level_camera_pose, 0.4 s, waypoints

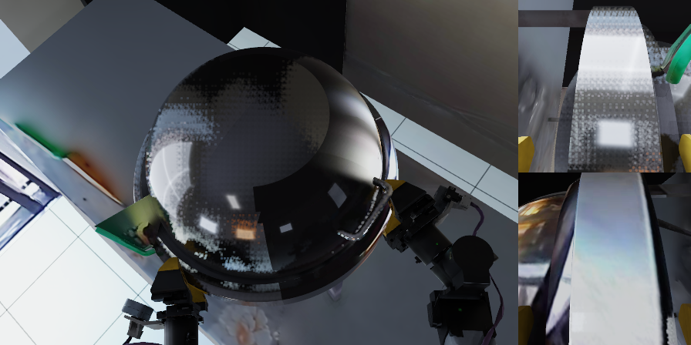R 128 759 306, -57 1 82, -1 100 -2, 92. L -243 771 185, -9 4 100, -2 -100 3, 93. Camera 995, -12 89 43, 99 13 0
R532690326443501582499600498092 L439693296491504600498400503093

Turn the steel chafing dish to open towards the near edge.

R528690326442502581500600497093 L444689299498503600500400503093
